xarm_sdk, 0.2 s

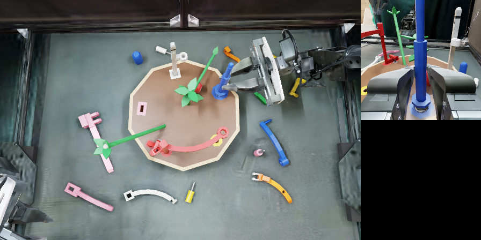R 220 -91 123, -22 98 0, 98 22 0, 15. L -76 248 212, -20 -46 -87, 93 -37 -1, 24. Camera 2 5 718, 22 1 -98, -1 -100 -1
right.set_servo_cartesian([220.5, -91.2, 123.4, 17.0, -89.8, -94.3])
right.set_gripper_position(205)
left.set_servo_cartesian([-76.0, 248.2, 212.0, -179.0, 29.9, 68.6])
left.set_gripper_position(317)

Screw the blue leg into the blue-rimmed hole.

right.set_servo_cartesian([219.4, -89.3, 129.6, 138.7, -89.0, -215.8])
right.set_gripper_position(0)
left.set_servo_cartesian([-76.1, 247.9, 212.3, -179.0, 29.9, 68.6])
left.set_gripper_position(327)
